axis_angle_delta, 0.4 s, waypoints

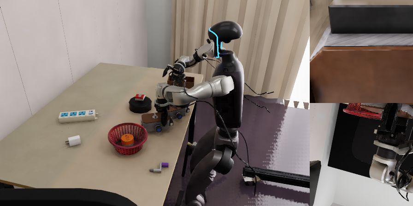R 304 -105 146, 16 95 -26, -97 11 -21, 81. L 257 146 46, -1 0 -100, -54 84 0, 74. Camera -97 1120 756, 32 -80 -51, -93 -37 0

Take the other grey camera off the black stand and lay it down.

right position: 0.0 0.0 0.0; rotation: 0.81 -0.59 -0.08 0.1; gripper: 8.2
left position: -0.1 0.1 -1.0; rotation: 0.81 0.34 0.47 0.3; gripper: 3.3
